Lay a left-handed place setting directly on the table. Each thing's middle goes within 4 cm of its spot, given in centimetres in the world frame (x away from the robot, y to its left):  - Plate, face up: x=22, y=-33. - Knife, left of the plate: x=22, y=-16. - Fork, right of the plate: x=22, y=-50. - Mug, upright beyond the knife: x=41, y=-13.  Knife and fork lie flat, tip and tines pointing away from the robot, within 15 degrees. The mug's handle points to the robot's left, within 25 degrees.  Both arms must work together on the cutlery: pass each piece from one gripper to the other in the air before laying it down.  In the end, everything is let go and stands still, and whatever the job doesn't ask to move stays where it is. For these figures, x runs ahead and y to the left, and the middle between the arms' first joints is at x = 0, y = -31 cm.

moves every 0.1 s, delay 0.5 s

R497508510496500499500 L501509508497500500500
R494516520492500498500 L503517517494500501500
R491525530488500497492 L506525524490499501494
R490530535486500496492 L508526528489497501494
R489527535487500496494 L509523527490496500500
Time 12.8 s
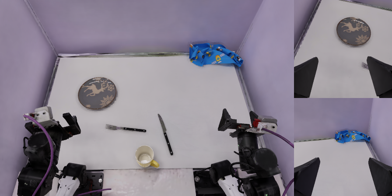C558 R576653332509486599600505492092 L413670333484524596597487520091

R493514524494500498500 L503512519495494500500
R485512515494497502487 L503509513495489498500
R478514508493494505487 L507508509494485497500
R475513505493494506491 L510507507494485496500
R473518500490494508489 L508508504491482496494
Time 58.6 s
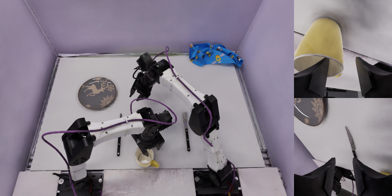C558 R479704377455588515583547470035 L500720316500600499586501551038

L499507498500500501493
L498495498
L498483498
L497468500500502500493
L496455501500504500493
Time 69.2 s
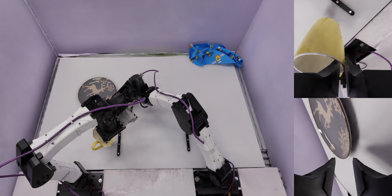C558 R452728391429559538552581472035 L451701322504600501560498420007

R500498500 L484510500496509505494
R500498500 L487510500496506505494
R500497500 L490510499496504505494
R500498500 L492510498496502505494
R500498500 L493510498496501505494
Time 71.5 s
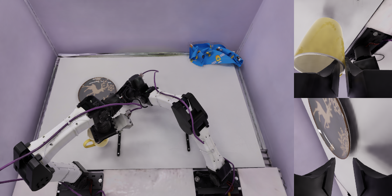C558 R452728391429559538552581472035 L445703322500600498544498410007

R500497501
R500498501
R500497501
R500497501
R500498501
R496505502
R493513504
R488518507
R485526508
R487533505
R488536502497500497500
R488532501497500497500
R487526503498500498500
R490525501498500497500
R492528500497500496500
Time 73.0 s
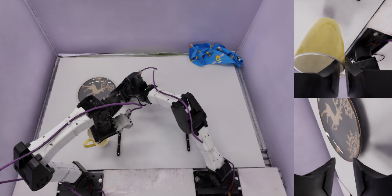C558 R448726395427556540549583474035 L445703322500600498544498410007

R493532499496501496500
R492532499496500496500
R493534499496500495500
R495533498496500495500
R497532496496500495500
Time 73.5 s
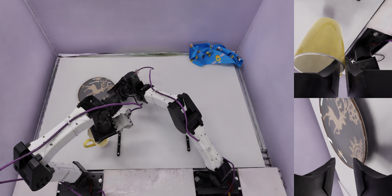C558 R444726397427554541548584475035 L445703322500600498544498410007

R500532495496500495500
R500531495496500496500
R499530495497500496500
R499530495497500496500
R499528496497500497500
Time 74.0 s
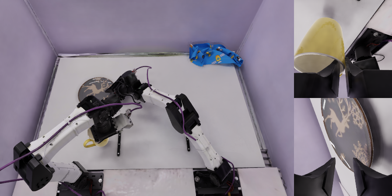C558 R442726399427555541548584475035 L445703322500600498544498410007

R500519497498500498500
R501509499
R503509499
R503509499
R503509499
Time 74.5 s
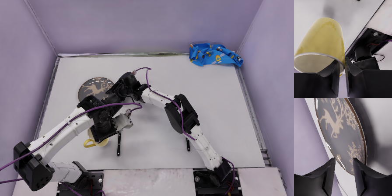C558 R441732398428557539550582473034 L445703322500600498544498410007

R503509499
R503508499
R503508499
R503508498
R503508498
R503508498
R503508498
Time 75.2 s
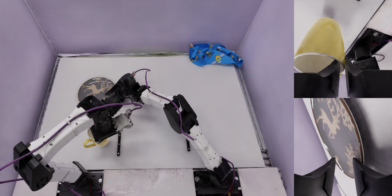C558 R441732398428556540550583473034 L445703322500600498544498410007

R503508498
R503508498
R503507498
R503507498
R503507498
R505498497498500498500
R507490496498500498500
R513485493498500498500
R518479489498500498500
R525478485
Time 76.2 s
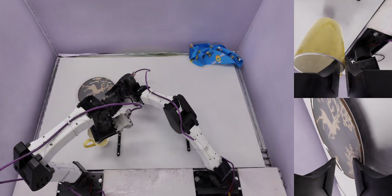C558 R441732398427556540549583474033 L445703322500600498544498410007

R526479484
R522479489
R517485495
R511489499503498501500
R510493499503498500500
R510493499
R509496500
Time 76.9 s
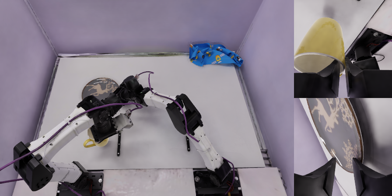C558 R447732392429559538551580470033 L445703322500600498544498410007

R508499500
R508502500
R508505500500499497500
R508507500500499497500
R508507500499499497500
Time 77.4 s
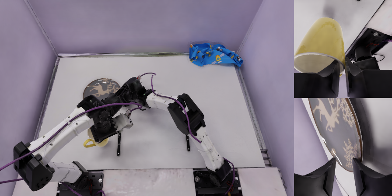C558 R448732391427556540549583472033 L445703322500600498544498410007

R508507500499499497500
R508506500499499497500
R508506500499499497500
R508507500499499496500
R508507500499499496500
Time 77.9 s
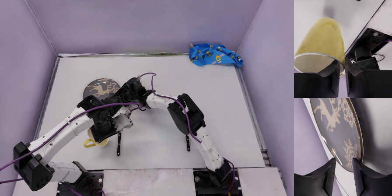C558 R448731391427555540548583473033 L445703322500600498544498410007

R508507500499499496500
R508507500499499496500
R508507500499499496500
R508507500499499496500
R507499500499499496500
R507491500499499496500
R506483500499499496500
R504475500499499497500
R503469500
R502463501
R502462501
R501461502503498501500
R507461501504498502500
R514461500505498502500
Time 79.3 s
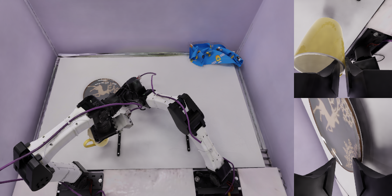C558 R448732391429559539550581470033 L445703322500600498544498410007

R520461498505498503500
R524460498505499503500
R524461500506498504500
R522462501506498505500
R515468502506498505500
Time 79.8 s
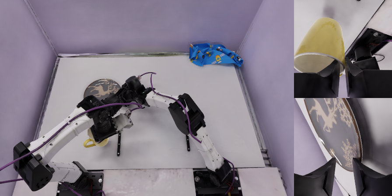C558 R450732390431562537553578468033 L445703322500600498544498410007

R509475504507498505500
R503481506507498505500
R500487506506498505500
R501487506505498504500
R501491507504498503500
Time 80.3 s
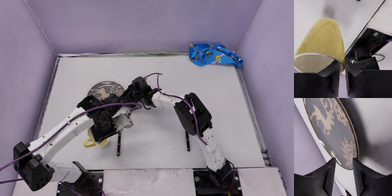C558 R459731387432564536554577467033 L445703322500600498544498410007

R500495507504498502500
R500498507504499502500
R500499507504499502500
R501501506503499501500
R501503506
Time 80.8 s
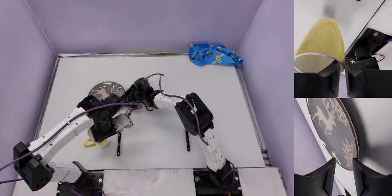C558 R459731387430561538552580469033 L445703322500600498544498410007

R502506505
R502508505
R503507504
R504507503
R505507502
